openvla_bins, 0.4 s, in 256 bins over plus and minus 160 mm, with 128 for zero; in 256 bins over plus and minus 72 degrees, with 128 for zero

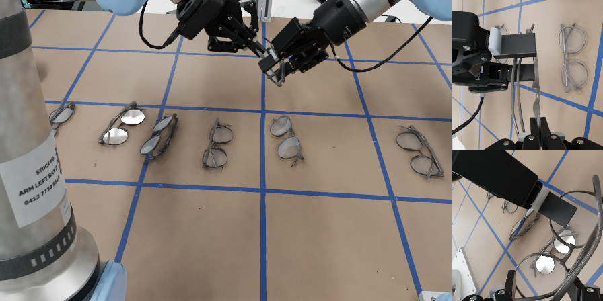R 85 -148 691, -75 53 41, 54 12 83, 53. L 63 -201 736, 73 49 47, -68 55 49, 4. Camera 572, 1 -70 -72

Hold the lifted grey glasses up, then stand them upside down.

137 121 124 129 128 128 204 128 128 128 128 128 128 0
